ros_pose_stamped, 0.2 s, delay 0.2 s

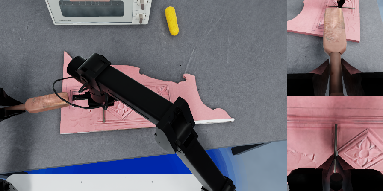R 295 50 34, -2 -3 -100, 6 -100 3, 4. L 267 299 81, 15 -72 -68, -98 -21 2, 21. Camera -3 -4 850, 38 -9 -92, -3 -100 9
right_pose: {position: {x: 0.2947, y: 0.0503, z: 0.0337}, orientation: {x: 0.999, y: 0.028, z: -0.012, w: 0.017}}
right_gripper: {position: 0.0038}
left_pose: {position: {x: 0.2666, y: 0.2986, z: 0.0815}, orientation: {x: 0.716, y: -0.571, z: 0.308, w: 0.258}}
left_gripper: {position: 0.0211}

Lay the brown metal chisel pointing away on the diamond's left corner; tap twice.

right_pose: {position: {x: 0.2946, y: 0.0522, z: 0.0254}, orientation: {x: 0.999, y: 0.032, z: -0.007, w: 0.008}}
right_gripper: {position: 0.0000}
left_pose: {position: {x: 0.2664, y: 0.2985, z: 0.0813}, orientation: {x: 0.716, y: -0.571, z: 0.308, w: 0.258}}
left_gripper: {position: 0.0000}
